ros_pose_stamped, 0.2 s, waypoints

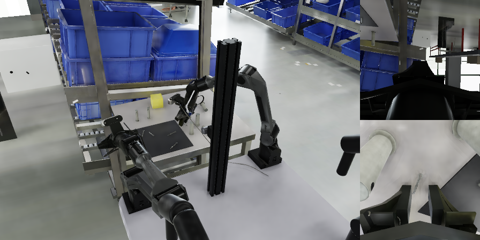R 334 -35 14, 23 15 -96, -53 85 1, 23. L 185 337 135, 89 16 -42, -18 98 -3, 0. Camera -811 448 870, 77 -31 -56, -38 -93 0
right_pose: {position: {x: 0.3341, y: -0.0355, z: 0.0139}, orientation: {x: -0.271, y: 0.953, z: 0.039, w: 0.129}}
right_gripper: {position: 0.0227}
left_pose: {position: {x: 0.1852, y: 0.3369, z: 0.1348}, orientation: {x: -0.085, y: 0.839, z: 0.038, w: 0.536}}
left_gripper: {position: 0.0000}

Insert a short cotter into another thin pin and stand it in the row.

right_pose: {position: {x: 0.3328, y: -0.0372, z: 0.0109}, orientation: {x: -0.265, y: 0.955, z: 0.047, w: 0.124}}
right_gripper: {position: 0.0222}
left_pose: {position: {x: 0.1852, y: 0.3371, z: 0.1349}, orientation: {x: -0.085, y: 0.839, z: 0.039, w: 0.536}}
left_gripper: {position: 0.0001}
